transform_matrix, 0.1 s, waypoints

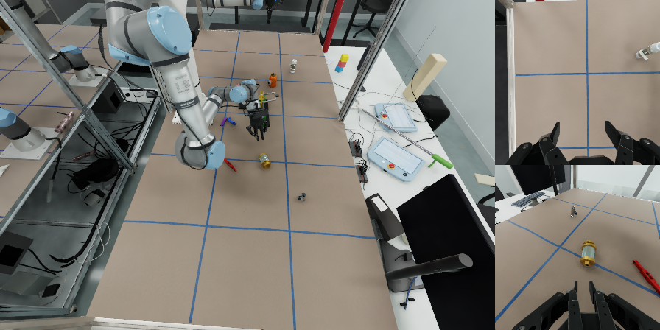R 444 -299 83, 26 -53 -81, -89 -46 1, 28. L 478 843 246, 0 4 -100, -2 -100 -4, 87. Camera 402 -1118 1009, -2 56 -83, 100 6 1
right matrix: 0.376 -0.889 0.260 0.444 -0.714 -0.457 -0.530 -0.299 0.590 0.014 -0.807 0.083; gripper: 0.028
left matrix: 1.000 -0.016 0.000 0.478 -0.016 -0.999 0.036 0.843 -0.001 -0.036 -0.999 0.246; gripper: 0.087

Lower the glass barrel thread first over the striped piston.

right matrix: 0.266 -0.943 0.198 0.453 -0.748 -0.332 -0.574 -0.352 0.608 0.004 -0.794 0.073; gripper: 0.027
